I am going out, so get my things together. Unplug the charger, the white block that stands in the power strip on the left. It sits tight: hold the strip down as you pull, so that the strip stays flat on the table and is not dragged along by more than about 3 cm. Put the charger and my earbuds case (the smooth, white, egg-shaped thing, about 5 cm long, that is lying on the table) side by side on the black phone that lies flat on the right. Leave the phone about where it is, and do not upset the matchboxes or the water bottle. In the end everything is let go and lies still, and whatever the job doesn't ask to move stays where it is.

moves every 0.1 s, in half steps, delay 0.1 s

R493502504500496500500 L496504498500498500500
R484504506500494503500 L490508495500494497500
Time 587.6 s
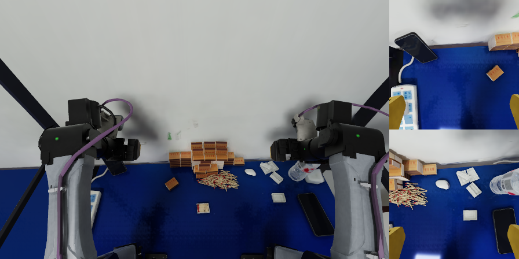C550 R578628328501589545600502495093 L440625332501588548600500499093

R465510515498486504500 L481518490500488494491
R445516522498480507500 L471526486500482492491
R423524528498472510500 L463528479505476490484
R415530531497470511500 L464522478511474488489
R422526527498474513500 L471514483513478488494
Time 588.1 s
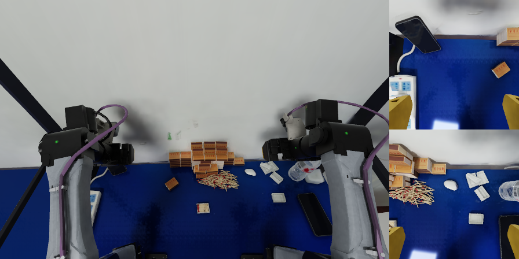C550 R569630331494590544600503508093 L433633328499590543599497510075

R419524527498474513493 L473514484516478488486
R415524525498474515493 L471518486515476487486
R405526526498470515500 L467524481515474487493
R427522520496478514500 L475512490513480491500
R425522516496478514500 L478512490515480492486
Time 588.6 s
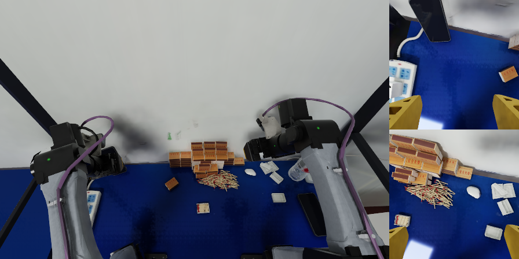C550 R554634336482590540596508526087 L426640323497590544595489528059

R418522514498478513500 L475516490516478491486
R403526514496472514500 L467526481516472488492
R421522511496478514500 L474514486516478491500
R423524513496480514494 L477514489517480492486
R419524508498478513494 L475516487519478494486
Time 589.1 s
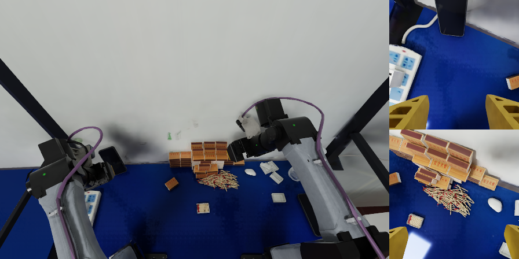C550 R540638339472589536591512540083 L420647318495588546589483543039

R402526507496472514500 L470524478517474492492
R419524505495478512500 L477514486516478494500
R422524505496480514500 L477512489517480495486
R416522502498478513500 L474516486519478497486
R401524500499474514500 L469526477520472495493
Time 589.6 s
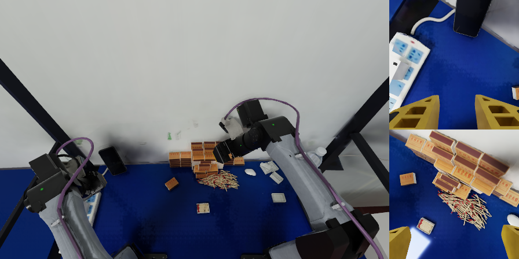C550 R527642340465588532584515552082 L414653313491587548581478555022

R418522501497480511500 L477516486519478497500
R419524500498480513494 L477514489520480498489
R416524500498480513494 L474514486520478498489
R402526496499476514500 L469524477520472498493
R418524495498480513500 L478514485518480500500
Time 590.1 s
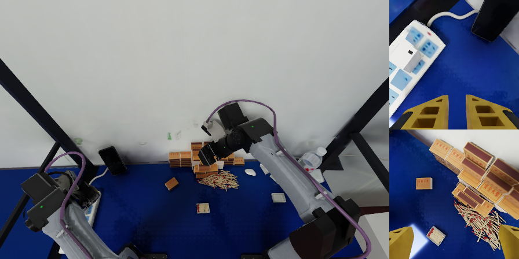C550 R512646340457586527575518563076 L409660306485585550568472568011

R420524494498482513500 L478512487518480502500
R417524494498482513500 L475512484520478504500
R403526490498478513500 L470522476520472501500
R418524490497480511500 L476514482518478502500
R418520490499482514494 L477512483520480504490
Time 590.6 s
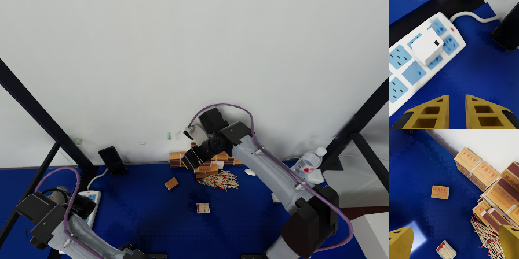C550 R497651339451585521566520572076 L405667300478583551555467577011

R414514491501482516494 L476512482519480507490
R400516487502478517500 L473520473521474505500
R416518487499480514500 L478512482518480505500
R416514487501482516500 L478510485518482508500
R411508488503482519500 L477508483519480510500
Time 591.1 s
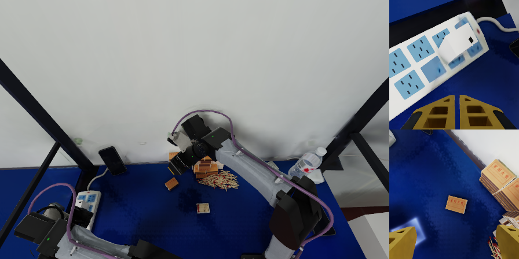C550 R485656337445582517557522579071 L401673294471580552542462582000

R399510483503480519500 L476516473519476510500
R414510485502482517500 L480510480515482508500
R414508485503482516495 L480504486514484509500
R410500486506482519495 L479502489515486511500
R396502480506480522500 L481508482515482511500
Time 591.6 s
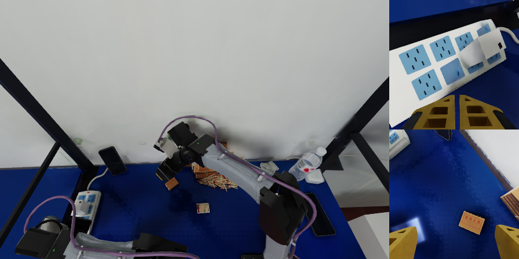C550 R471661334440579513548523585067 L398678288462577551530458586000

R409498482505482520500 L485504486514486509500
R409496482505482520500 L485498492512490511500
R407492483506482522500 L485494495512492511500
R395494478509480525500 L485496492512490511500
R412494479506484522500 L490494495511494509500
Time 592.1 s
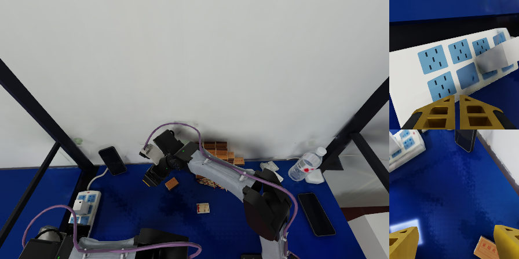C550 R457665330434575509538523590067 L396682284456575550522456587000

R411498475504484523500 L492492500511496509500
R406496476506484524500 L491488502508498509500
R395496473507482526500 L493490504508500509500
R412492477506484522500 L493490504507500507500
R412492474506482524500 L496490504507500507500
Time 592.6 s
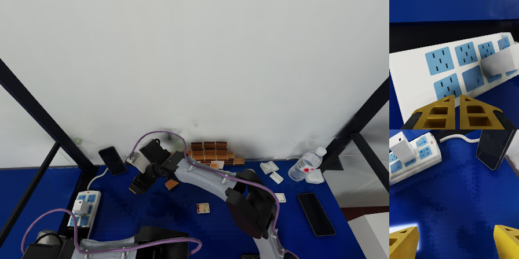C550 R443670325428569505528522594067 L396682283454574549520455587000

R411492472507482526500 L497490505507500507500
R398496467508482530500 L497490505507500507500
R417494470506484524500 L497490505507500507500
R416494465506484524500 L494490505505502506500
R414488467507484526500 L494490505505502506500
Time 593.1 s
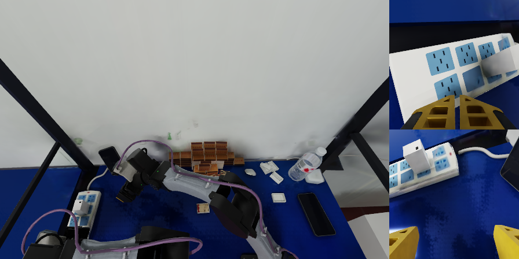C550 R429674319422562502518520596067 L396682283454574549520454587000

R406488466508484530500 L494490505505502506500
R407496459507482529500 L494490505505502506500
R417498458506484527500 L494490505505502506500
R427492466506486524500 L494490505505500506500
R439484474504488523500 L494490505505500506500
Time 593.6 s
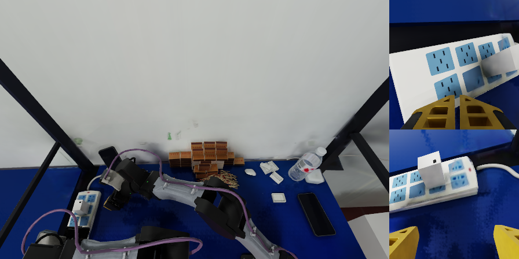C550 R418678314417555498510518598067 L396682283454574549520454587000

R446478479504488523500 L494490505505502506500
R453480480503490521500 L494490505505502506500
R457484479503490519500 L495490507505502506500
R459488478502490517500 L495490507505502506500
R460488476502490514500 L494490505505502506500
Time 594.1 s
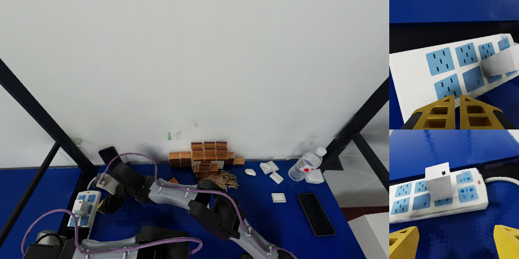C550 R412678311413549497506516599067 L396682283454574549520454587000

R466486480501490513500 L496490504505502506500
R467486481501492513500 L495490507505502506500
R467488481501492513500 L495490507505502506500
R470490481501492513500 L495490507505502506500
R474490483499492511500 L495490507505502506500
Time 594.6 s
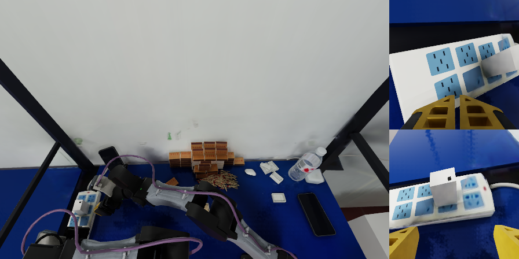C550 R410678310412548497504515599067 L396682283454574549520454587000

R477490486501492510500 L495492507505502506500
R479488489501494510500 L495492507505502506500
R479488489500494508500 L495490507505502506500
R481490488500494508500 L497492505505502506500
R481490488500494508500 L497492505505502506500
R481490488500494508500 L497492505505502506500
R481490488500494508500 L497492505505502506500
R481490488500494508500 L497492505505502506500
R481490488500494508500 L497492505505502506500
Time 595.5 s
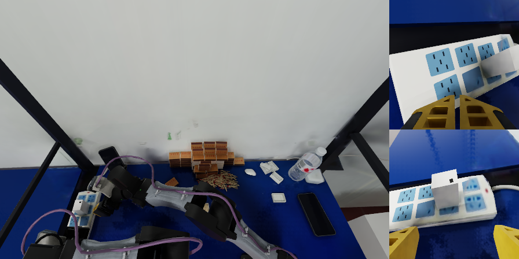C550 R409678310411546496503514599067 L396682283453572551521454586000

R484492488498494507500 L496492504
R489494491500494506500 L497494503
R493494495 L499496501
R497496500
R497496500
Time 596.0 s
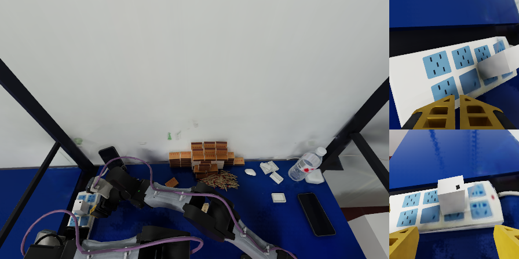C550 R407677308410544494500515599067 L395681284452571552522453585000

hold
hold
R493504501 L499502501500500497500
R487508498 L497506503500500494500
R472516496501498504500 L494512508499504487500
R462526491501496504500 L489518512498506483500
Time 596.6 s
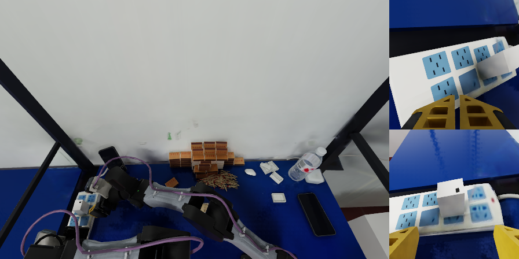C550 R405677309410543494500515599067 L395681284453571552522452585000

R448534487503494506500 L483522517498508477500
R447536486503494506500 L475510520498510480500
R461524489501496504500 L472496517499508490500
R466518492501496504500 L475496514498508491500
R470510497503498506500 L482502513498508489500
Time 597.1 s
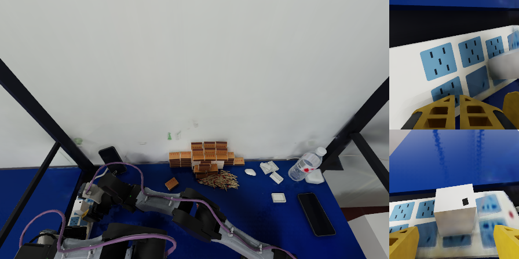C550 R396684306409540491496513599067 L394688285467578553516450585000

R470508500503498506500 L485508513498508486500
R478514496 L492510509495508486500
R482516495501498501500 L497510508496508487500
R488516495 L501510507494508487500
R492514497 L503508506495508488500
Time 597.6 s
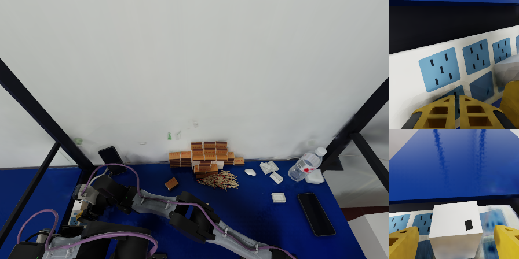C550 R390685306407535490494511599067 L393691286475581553513449585000

R496512498 L505508503495508488500
R497512500500500497500 L511514501494508487500
R499514499 L514516498492508485500
R500516497 L517518498492506485500
R501518499 L519518497491506484500
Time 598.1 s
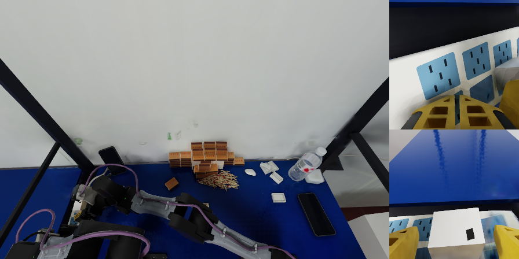C550 R389684306407534490494510599067 L392691287476581554514448584000

R501514499499500496460 L520518495491506484500
R503514500499500496460 L520518495491506484500
R503514500499500496460 L520518495490504485500
R503514500499500496463 L522518494490504485500
R503514500499500496463 L522518494490504485500
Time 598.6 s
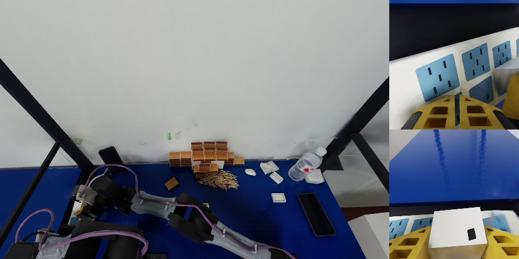C550 R389685306407534490493510599038 L392691287477581554514448584000

R503514500499500496463 L522518494490504485500
R503514500 L522518494490504485500
R503514500 L522518494490504485500
R503514500 L519518494491504487500
R503512500 L519516494492504488500
R503512500 L519516494494502490500
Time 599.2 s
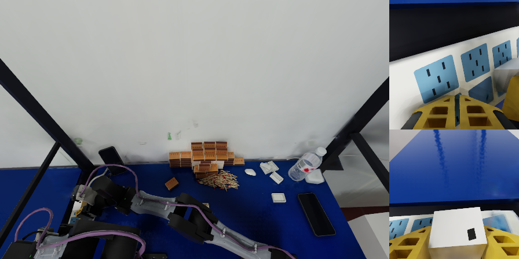C550 R389685306407534490493511599038 L392691287478582554514448584000

R503512500 L519516494494502490500
R503512500 L519516494495500491500
R503512500 L519516494495500491500
R503512500 L519516494495500491500
R503512500 L519516494494500490500
R503512500 L519516494495500491500
R503512500 L519516494495500491500
R503512500 L519516494495500491500
R499496501489504499490 L525524489491498487500
R494478503480508505490 L531530483488496484500
R493468504467512505490 L535534482487496482500
R493458504457516506490 L538538479487496479500
R490448504451518509490 L538536479487496479500
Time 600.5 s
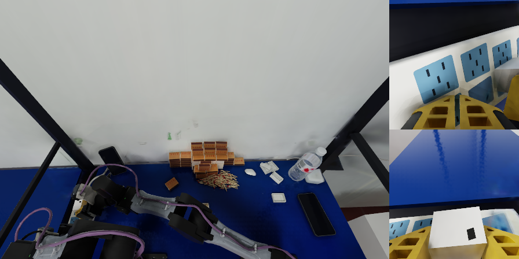C550 R389685306407534490496517598038 L391691287479582553515449585000

R489438502447518510490 L539536481487496479500
R489428502458516513490 L539536481487496479500
R487418501469512517490 L541536482488496478500
R486410499487506522490 L542536484488498478500
R485402495506502524490 L542536484488498478500
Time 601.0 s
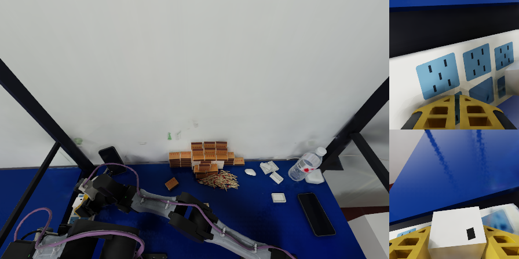C550 R389683307406533491504537593038 L391691287478582552515450585000

R486392494521496527490 L542536484488496478500
R486382494531494529490 L542536484488496478500
R488378492538492530490 L542536484488498478500
R489372494545490532490 L542536484488496478500
R490372495544492531490 L540534485490498480500
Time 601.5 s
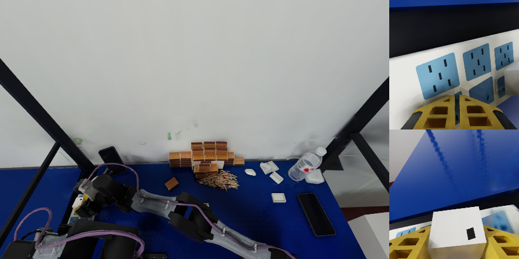C550 R389683306406533490500530595038 L391691287478582552515450585000

R490372495541494528490 L536532486491498481500
R493374498537496526490 L533528489494498484500
R496376498533496525490 L529524490495498486500
R497382500526498520490 L527522492495498486500
R497388500520500520490 L526520493496498487500
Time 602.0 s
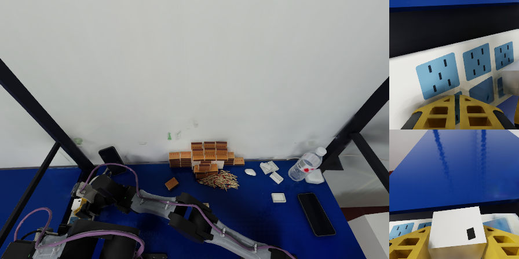C550 R389683306406532489494517598038 L391691287478582552515450585000

R499394501515502516490 L523518493496498490500
R499400501513502515490 L522516494496498490500
R499398501512502516490 L522518494496498490500
R499398501510502515490 L522518494496498490500
R497398503510502515490 L522518494496498490500
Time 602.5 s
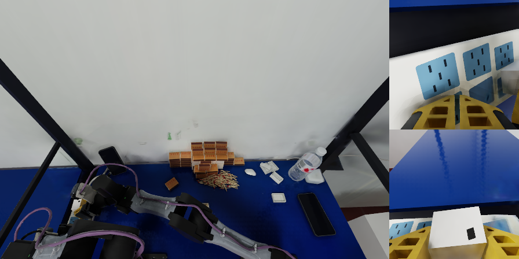C550 R389683306406532489493515599038 L391691287478582552515450585000

R499398501510502515490 L522518494496498490500
R497398503510502515490 L522518494496498490500
R499398501510502515490 L522518494496498490500
R497398503510502515490 L522518494496498490500
R497398503510502515490 L522518494496498490500
R497398503510502515490 L522518494496498490500
R497398503510502515490 L522516494496498490500
R497398503512502516490 L522518494496498490500
R497398503512502516490 L522518494496498490500
R497398503510502518490 L522518494496498490500
R500500500500500500490 L500500500500500500500
hold
R500496500
R500496500
R499484501491504502490 L506508495496500496500
R496474501481508503490 L509514489492498494500
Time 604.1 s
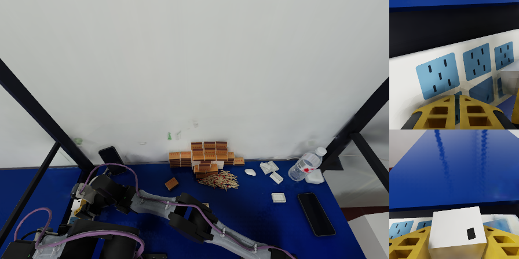C550 R389683305406533489493515599038 L391691287478582552515450585000

R494464503469512504490 L513518488491498492500
R493452504460514506490 L516522485489498491500
R491442505457514509490 L516522485489498491500
R490434504456516510490 L516522485491498490500
R488424505460514515490 L516520485491498490500
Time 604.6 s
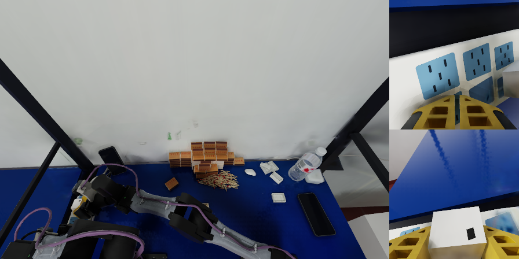C550 R388683305406533488502537593038 L391691287478582552515450585000

R488412505462512518490 L516520485491498490500
R488402505476510521490 L516520485489498491500
R487392506490506525490 L516520485489498491500
R488384505510500529490 L516522485489498491500
R488376505525498531490 L516522485489498491500
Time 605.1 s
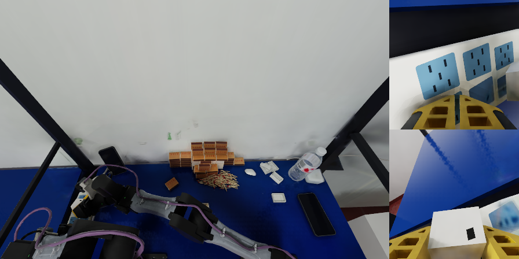C550 R388682305406533488508553584038 L391691287478582552515450585000

R488370505539494535490 L516520485489498491500
R488362505549492537490 L516520485489498491500
R491358505555490537490 L516520485489498491500
R491358505546492537490 L516522485489498491500
R491354505546492537490 L516520485489498491500
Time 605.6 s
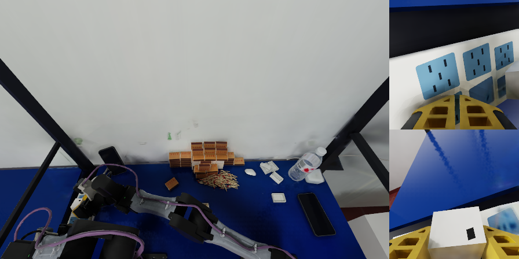C550 R388682305406533488502538593038 L391691287478582552515450585000

R491354502538494536490 L516520485489498491500
R493354504531496534490 L516520485489498491500
R493354504522498534490 L516522485491498490500
R491354505519498534490 L516522485489498491500
R493354504518500532490 L516520485489498491500
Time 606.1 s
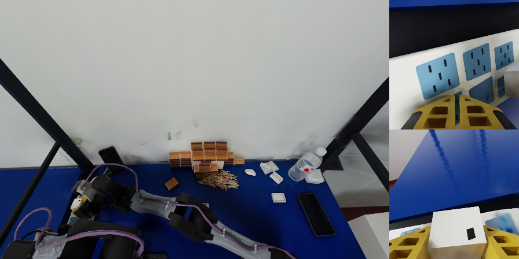C550 R388682305406533489499531595038 L391691287478582552515450585000

R493354504518500532490 L516520485489498491500
R491354505517500534490 L516522485489498491500
R491354505517500534490 L516520485489498491500
R493354504517500534490 L516522485489498491500
R493354504517500534490 L516520485489498491500
R493354504517500534490 L516520485489498491500
R493354504517500534490 L516520485489498491500
R493354504517500534490 L516520485491498490500
R500500500500500500490 L500500500500500500500
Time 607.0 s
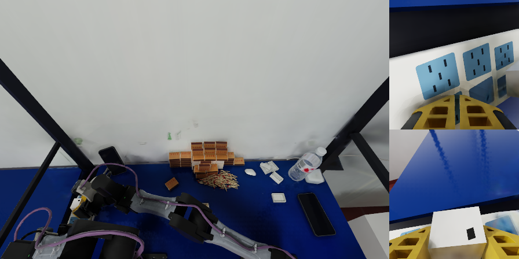C550 R388679305405530489498529596038 L391691287478582552515450585000

R500500500500500500490
R501514499
R501514499
R501508499
R501500499499500499490
R501482499500500500490 L501496499
R503466500501500504490 L501490499
R510448505 L503476497
R515428508504502504490 L506462495
R530414519506504500490 L513442491
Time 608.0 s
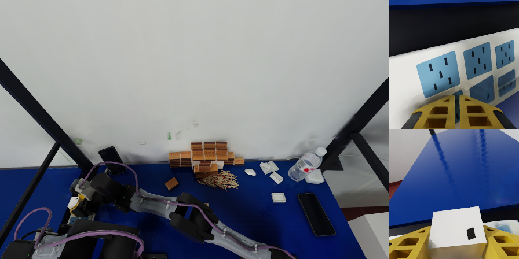C550 R388678305405529489498528596038 L392691286481584551513451586000

R544402528506506497490 L512424489
R563410538505508490490 L511410485505500512500
R578428551504510483490 L514410482506500510500
R567458551502510482490 L512430487505500509500
R572486548500510476490 L515440492507500507500
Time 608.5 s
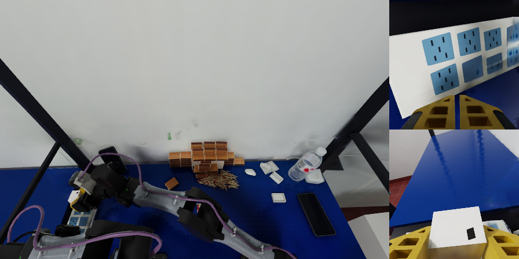C550 R398663310406534493502525597038 L397681282482586549513453587000

R581510540497510470490 L514442495508500506500
R590522532496508466490 L509438492508500509500
R597514534498508467490 L502438496509500513500
R601502536499508469490 L499444499509500513500
R606500534499510469490 L500448500511500512500
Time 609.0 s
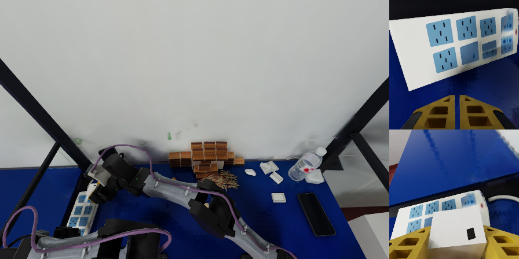C550 R413667316414551495510527596038 L401676280484586548512454588000

R581496524498508477490 L496454504511500512500
R583502517497506476490 L490456506510500515500
R588512515497506473490 L490460509510500515500
R605520513495506467490 L487460509512500516500
R588510515496506474490 L484460509512500516500
